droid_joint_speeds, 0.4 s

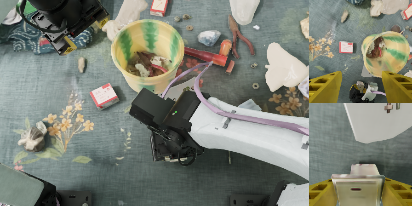R joints 59 92 52 -48 -2 48, 133 -30 40, -1 6 -100, 18 -98 -6, 54. L joints -19 95 104 -86 0 -59, 309 149 254, 22 -8 -97, 62 -76 20, 58. Camera -6 -7 690, 37 4 -93, 3 -100 -3

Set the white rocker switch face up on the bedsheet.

[-0.01, 0.00, 0.01, -0.01, -0.01, -0.01, 0.59, 0.00, 0.00, 0.00, 0.00, 0.00, 0.00, 0.38]
